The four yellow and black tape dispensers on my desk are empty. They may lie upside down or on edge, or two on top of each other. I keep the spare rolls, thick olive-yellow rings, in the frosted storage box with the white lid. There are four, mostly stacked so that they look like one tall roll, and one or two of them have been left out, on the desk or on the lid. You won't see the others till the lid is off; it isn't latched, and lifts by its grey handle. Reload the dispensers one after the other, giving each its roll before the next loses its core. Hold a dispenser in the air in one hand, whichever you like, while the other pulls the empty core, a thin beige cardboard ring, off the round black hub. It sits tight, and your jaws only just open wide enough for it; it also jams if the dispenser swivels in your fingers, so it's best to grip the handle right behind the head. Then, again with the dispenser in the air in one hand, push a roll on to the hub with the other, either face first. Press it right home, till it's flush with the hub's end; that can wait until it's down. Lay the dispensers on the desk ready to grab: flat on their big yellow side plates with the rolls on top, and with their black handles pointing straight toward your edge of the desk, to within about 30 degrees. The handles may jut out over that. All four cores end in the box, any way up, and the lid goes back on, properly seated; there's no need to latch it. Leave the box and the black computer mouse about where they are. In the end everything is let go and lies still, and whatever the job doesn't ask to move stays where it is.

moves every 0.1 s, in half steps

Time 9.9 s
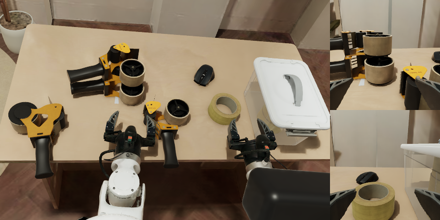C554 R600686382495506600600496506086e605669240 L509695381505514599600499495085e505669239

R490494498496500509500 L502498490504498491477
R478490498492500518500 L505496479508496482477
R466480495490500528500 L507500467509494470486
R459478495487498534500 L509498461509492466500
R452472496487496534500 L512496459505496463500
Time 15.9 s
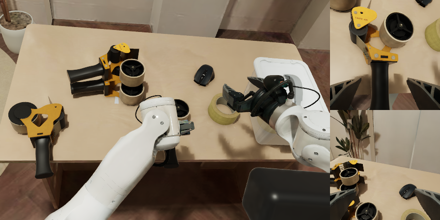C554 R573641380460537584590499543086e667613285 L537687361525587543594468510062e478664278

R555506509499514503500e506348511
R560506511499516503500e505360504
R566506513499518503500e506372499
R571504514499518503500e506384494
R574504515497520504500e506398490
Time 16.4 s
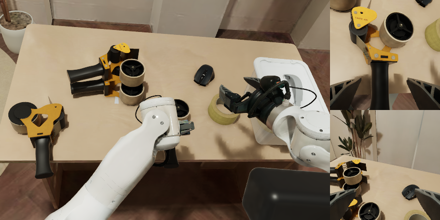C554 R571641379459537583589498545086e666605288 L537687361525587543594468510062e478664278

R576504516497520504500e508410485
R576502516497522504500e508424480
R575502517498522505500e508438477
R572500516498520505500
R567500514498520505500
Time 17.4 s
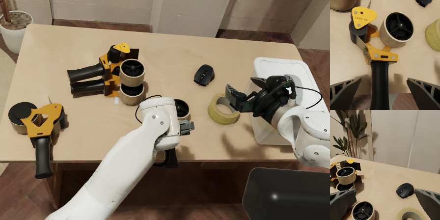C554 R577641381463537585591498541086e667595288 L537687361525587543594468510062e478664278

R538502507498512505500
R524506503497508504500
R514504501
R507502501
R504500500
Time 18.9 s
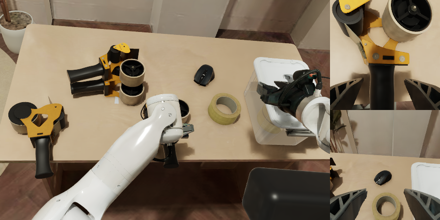C554 R599643385479550584597502524057e670595279 L540701365522592532595473512056e478661286

R550496514492512498500 L508528514e483480527
R563498516489514497500 L502528517
R577496520489516497500 L506534515498500501500
R553494515492512498500 L506524511
R551496516492512498500 L504516512498502501493e499488519
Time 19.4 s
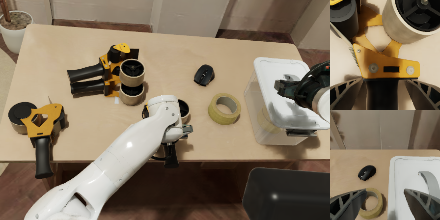C554 R613644388489558580599501513057e671594277 L541708368522593531596473512055e477659290

R562500519489512497500 L506512515501502502493e495486521
R573500522487514498500 L500512518
R551496516493510499500 L504510512
R549498519 L503504505
R552506522500502500500
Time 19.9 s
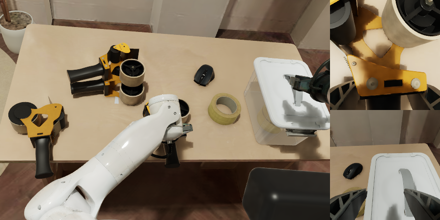C554 R627644393495563577600500506057e671594276 L541710371521593531596474512049e476657292

R558510524
R545512517 Le491490509
R531508511 Le490488510
R522510511
R515514515
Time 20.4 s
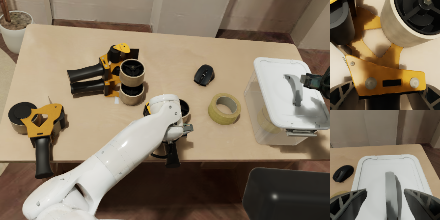C554 R635645397496563577600501504057e671595276 L541710371521593531596474511049e475656293

R514514513
R510512510
R510510510
R510510510
R510510510 Le490488510
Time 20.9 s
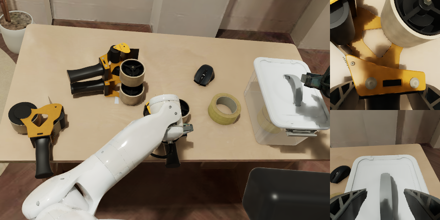C554 R638648399496563577600500504057e670594277 L541710371521593531596474512049e475656294

R507510510 Le490488510
R505506504
hold
hold
hold
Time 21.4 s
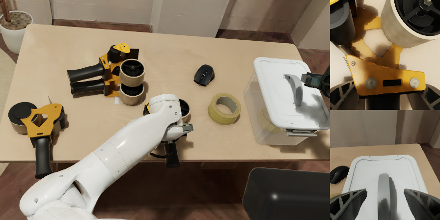C554 R639648400496564577600500504057e670594279 L541710371521593531596474511049e474655295

R498524517497500499500 L497502499500500500460
R497546533 L495502498499500498460
R497556533496500497500 L495502498499500498460
R502550524 L497502499498500501460
R500540521 L497502499498498501460
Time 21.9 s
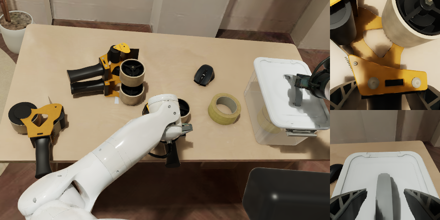C554 R638658407497565576600499504057e667594287 L541710371522592531596474511046e473654295

R500532518 L497502499
R501520511 Le492492506
R501518506 Le490490507
R500518504
R500520504
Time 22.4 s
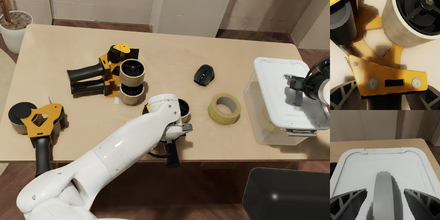C554 R638663409497565576600499504057e665594290 L541710371522593531596474512046e473653295

R500516504
R500516504
R500516504
R500514504
R499508503
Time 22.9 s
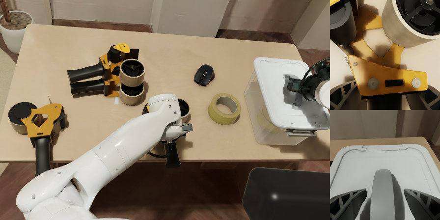C554 R638666411497565576600499504057e665595292 L541710371522593531596474512046e472653296

hold
hold
hold
R500500500500500500460 L498474501
R500500500500500500460 L498446501
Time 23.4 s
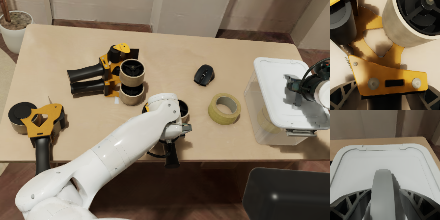C554 R638667411497565576600499504034e665595292 L540708370520593529596475513046e471652296

R500500500500500500460 L491424514510510502490
R500500500500500500477 L485420524517520502490
R500500500500500500477 L477432521518518504490
R500500500500500500477 L473436526518518504490e457460509
L468438529518520504490e452452507
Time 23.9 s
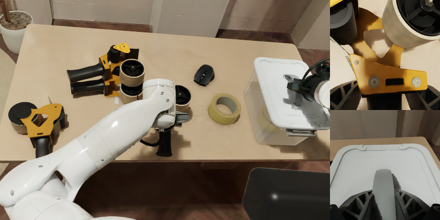C554 R638667411497565576600499504024e665595292 L533693374522590537597478497046e464646297

L458438531517520507490
L460442531516520505490
L456442532518520504490
L454442533519520506490
L458446531518520504490e456446494
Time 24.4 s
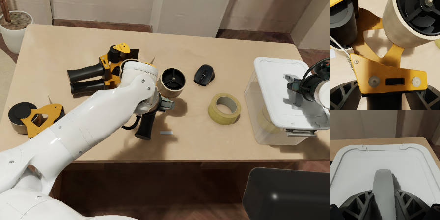C554 R638667411497565576600499504024e665595292 L522681381525586545596484477046e454637296

L463450529515516503490e460442497
L463458524514514506490
L478466518511512503490
L488476511506508503490
L489476513507506501490e483462502
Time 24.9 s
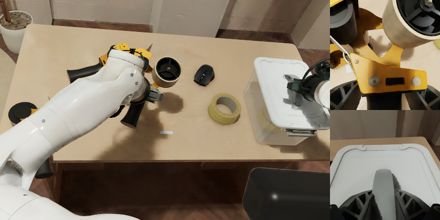C554 R638667411497565576600499504024e665595292 L515674385527583549593489466046e448628294

L490478512507506501490e480456501
L484478513506506503490
L496480509505506502490
L493484508505504502490
L495484507505504502490e490472498
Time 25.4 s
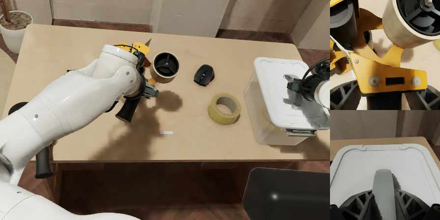C554 R638667411497565576600499504024e665595292 L511671387528582551592492462046e445622294

L495484507504506500490e489468501
L495484507504506500490
L498490505
L504492503
L505492502
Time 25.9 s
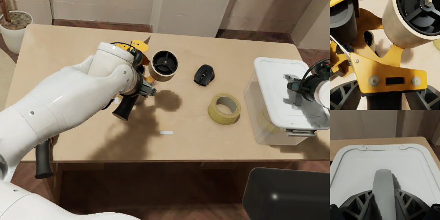C554 R638667411497565576600499504024e665595292 L510670388529581551591493460046e443618293

L505492502
L505492502
L505494502
L505494502
L504496500
L503496501
hold
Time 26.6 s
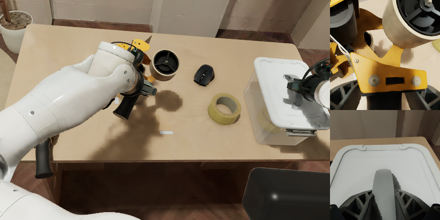C554 R638667411497565576600499504024e665595292 L510669388529580552591493460046e443618293

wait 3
R500494500
R500490500
R500484500
R501480502
R500466504
R499452503
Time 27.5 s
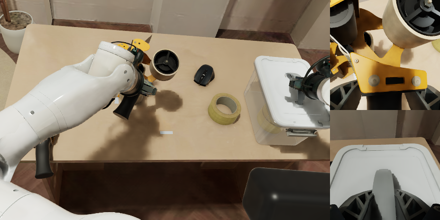C554 R638663410497566575600499504024e665594291 L511669388529580552591493460046e443618293

R488422499
R475400495
R452412491
R441440486
R432460479
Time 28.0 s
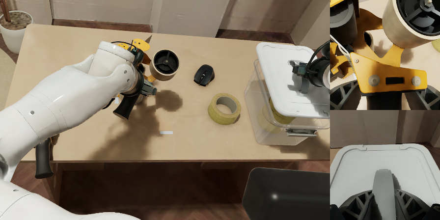C554 R630647407498566575600499503024e666590289 L511669388529580552591493460046e443618293

R455470488502496499490
R450484488502494499490
R442496481503494501490
R423496475501492502490
R450498483
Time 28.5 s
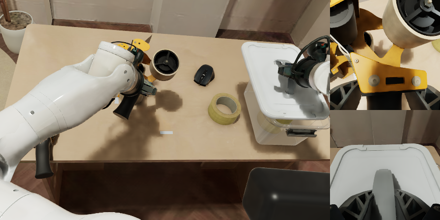C554 R616645403495565576600499508024e665589291 L511669388529580552591493460046e443618293

R450502486502494499490
R442510481503494501490
R425516474501492502490
R452510482
R453514484500494500490
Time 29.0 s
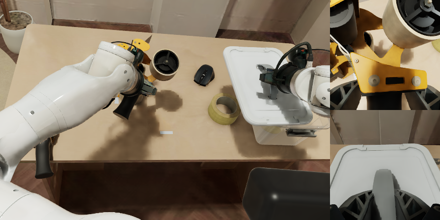C554 R603648398491565576599500512024e662589295 L511669388529580552591493460046e443618293

R445520482500494500490
R430526476500492500490
R455518483
R457522482500496500490
R449528482500496500490
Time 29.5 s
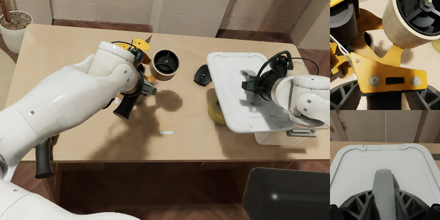C554 R590653394488564576599500516024e659590300 L511669388529580552591493460046e443618293

R434536474498492501490
R458524484
R460526485500494500490
R453534484
R442544476500494500490
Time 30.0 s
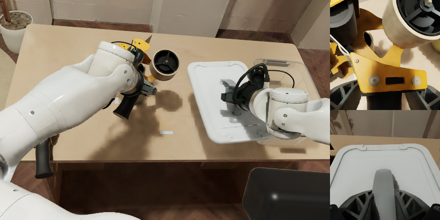C554 R577661390484564575598500520024e653592308 L511669388529580552591493460046e443618293

R459530483500494500490
R465532485500494500490
R457538487500494500490
R448552480497494499490
R468534487
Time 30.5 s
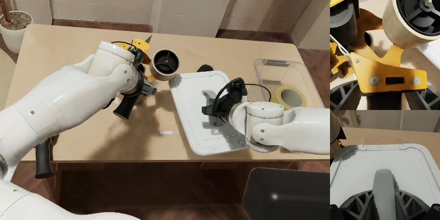C554 R566671385480565573597501526024e646596314 L511669388529580552591493460046e443618293

R471538488500496500490
R466546491
R459560483500496500490
R474540489
R483544493
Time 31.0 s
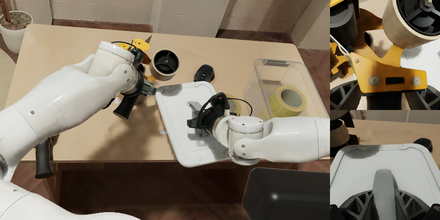C554 R558682383478564573596501528024e639603319 L511669388529580552591493460046e443618293

R479554495
R476568490
R486546494
R495540498
R499538503
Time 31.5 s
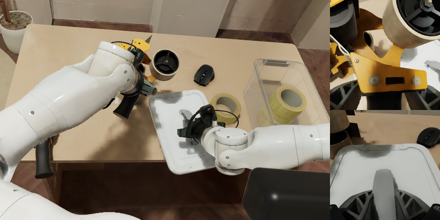C554 R554695381478564574596501528024e633610322 L511669388529580552591493460046e443618293

R499542498
R498532501
R498516501
R500512500
R499514503
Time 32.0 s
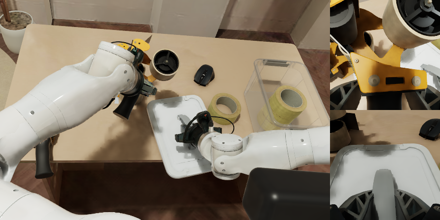C554 R554701381478564573596501528024e631614322 L511669388529580552591493460046e443618293

R500516500
R501514502
R500514500
R500514500
R498510501
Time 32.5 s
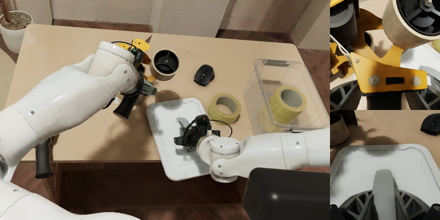C554 R554705381478564574596501528024e630616322 L511669388529580552591493460046e443618293

R499504503500498500525
R500502500500498500525
R502502499500500500521
hold
hold
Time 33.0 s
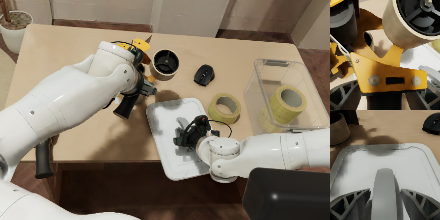C554 R553705381477564573596501529048e630616322 L511669388529580552591493460046e444619294

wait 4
R502472492 L523506508503502501490
R507446483 L543514518506506503490
R506428486501494497537 L562520519506510503490
R506426490503488494537 L563522521505510502490
R509428495504490495524 L559518521505510502490e529498537
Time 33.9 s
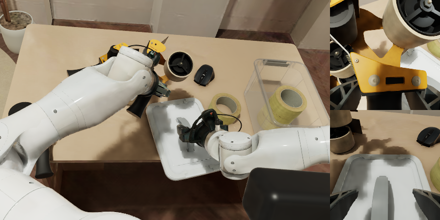C554 R556692378476564573595498533083e636607320 L522672393530578554589497454046e449622301

R513432507505486493505 L554518521505508502490e526492536
R518432517506482490500 L552516522507508505490
R520430525508482489500 L556518520506510503490
R521432527508482489500 L549516515505508502490
R520432530508482489500 L534514513505506502490
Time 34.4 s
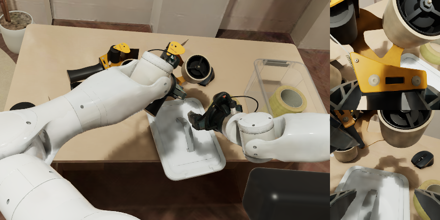C554 R561676383471563572588487546085e644595316 L535676398532576556585503448046e457622308

R523432531508482489500 L532512513504506503490
R521434534508482489500 L520508508e510488515
R521440534508484489500 L508502502e502482508
R520446533508486489500
R515462524505490493500
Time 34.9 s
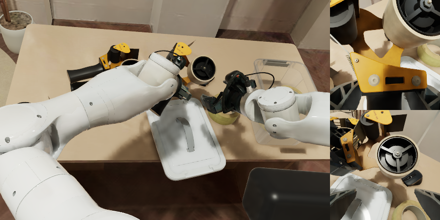C554 R566662390466562571578476557085e649586310 L539677399533576557584504445046e459621311

R510470522504492495500 L497502499
R507476521503492496500 L497502499
R506476520503494496500
R506480515503496496500 Le496486502
R504484512503496496500 Le497484504
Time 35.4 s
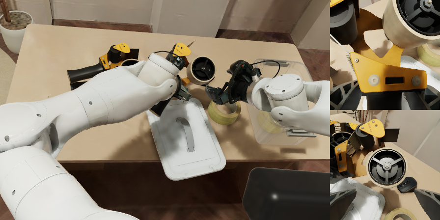C554 R567656395464561571574472561085e649583309 L539677399533576556584504446046e459620311

R503488510503496496500
R498494510501496497500
R493498513501496497500
R491498514503494496500
R493498508
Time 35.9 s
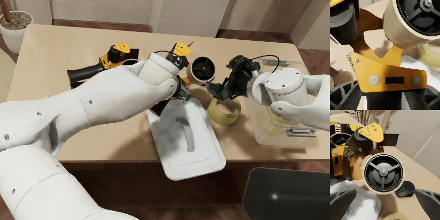C554 R566655398463561571571469563085e648583310 L538677399533576557584504446046e459619311

hold
hold
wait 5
R492518515498500501500
R485534531
R486548537496502502500
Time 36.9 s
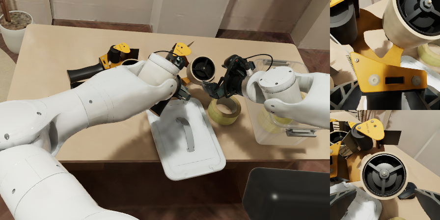C554 R564659402463561570571470564085e644584313 L538677399533576557584504446046e459619311

R488548533
R493542529
R490528524
R487518523
R486512521
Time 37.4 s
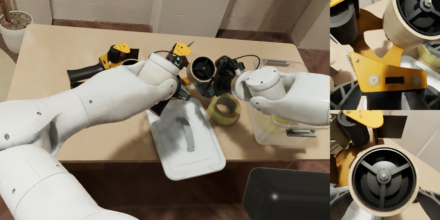C554 R561667408463562569571471564085e638589319 L538677399533576557584504446046e459619311

R490508515
R492502511
R490496510
R488492511
R487494509
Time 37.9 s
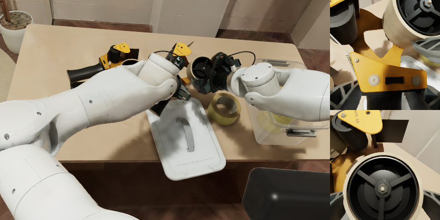C554 R559667411463562570571471564085e635590321 L538677399533576557584504446046e459619311

R489496508
R493498504499500503460
R496498502499500503460
R498500501501500502460
R498500501500500500460
